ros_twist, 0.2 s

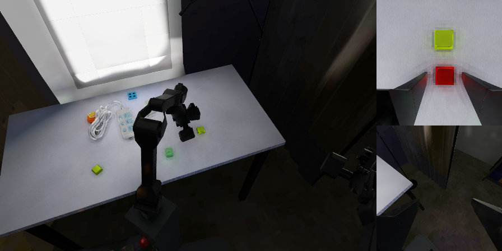R 352 -253 274, 76 -2 -65, -1 -100 1, 86. L 373 335 24, 22 -21 -95, -68 -73 0, 56. Camera -167 -27 864, 52 35 -78, 55 -83 0

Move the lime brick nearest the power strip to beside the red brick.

right_twist: {linear: {x: 0.000, y: 0.000, z: 0.000}, angular: {x: 0.00, y: 0.00, z: 0.00}}
right_gripper: {position: 0.086}
left_twist: {linear: {x: -0.013, y: 0.030, z: 0.074}, angular: {x: 0.00, y: 0.01, z: 0.14}}
left_gripper: {position: 0.056}
